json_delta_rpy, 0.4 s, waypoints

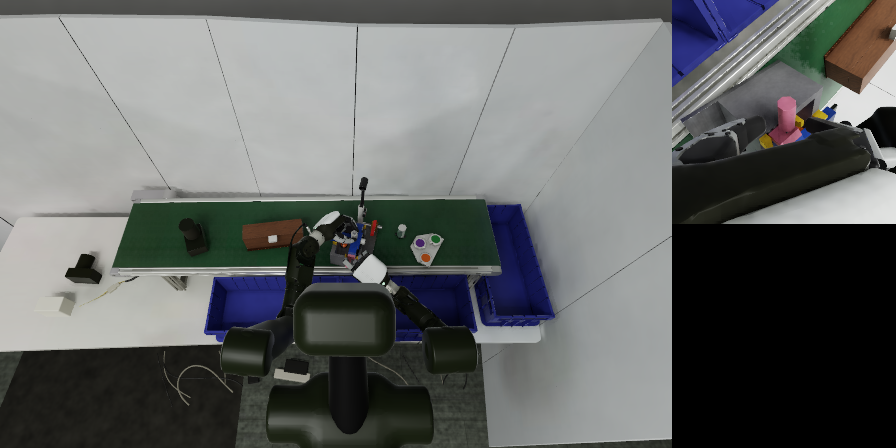R 368 -22 96, 64 47 -61, 19 68 71, 35, tips -6 120 172, -8 174 178, -15 118 112, -34 121 109, -54 124 107. L 462 -38 125, -21 -82 -53, 97 -25 0, 22, tips 5 131 166, 8 174 170, 20 125 109, 38 127 108, 58 129 106. Camera -161 9 1270, 51 2 -86, -1 -100 -2

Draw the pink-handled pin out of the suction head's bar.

{"right": {"position": {"x": 7.5, "y": 8.4, "z": -7.9}, "rotation": {"roll": -0.3, "pitch": -0.2, "yaw": 0.2}, "index": {"index_x": 0.0, "index_y": -0.2, "index_z": 0.0}}, "left": {"position": {"x": -0.1, "y": -0.1, "z": 0.0}, "rotation": {"roll": 0.0, "pitch": 0.0, "yaw": -0.1}, "grip": 0.01, "thumb": {"thumb_x": 0.0, "thumb_y": -0.3, "thumb_z": 0.2}, "index": {"index_x": 0.0, "index_y": -0.3, "index_z": -0.1}}}
